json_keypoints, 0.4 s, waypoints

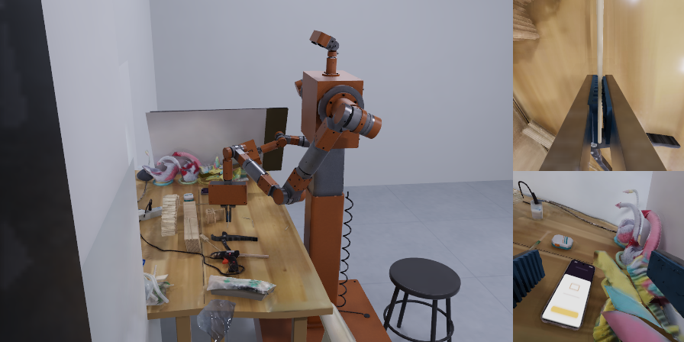R 395 -401 154, 94 -1 -33, 10 -95 31, 88. L 412 15 47, 0 1 -100, -99 13 0, 3. Camera 475 1776 901, -10 -93 -34, -99 10 0
{"right": {"points": [281.6, -399.1, 193.6, 389.5, -349.7, 137.0, 399.9, -451.8, 170.5]}, "left": {"points": [411.3, 14.7, 167.0, 400.2, 16.9, 47.0, 423.0, 14.0, 47.0]}}

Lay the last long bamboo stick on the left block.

{"right": {"points": [281.6, -399.4, 193.1, 389.5, -349.9, 136.4, 399.8, -452.1, 169.7]}, "left": {"points": [455.9, 63.3, 217.1, 450.6, 64.9, 96.7, 472.4, 63.8, 97.7]}}
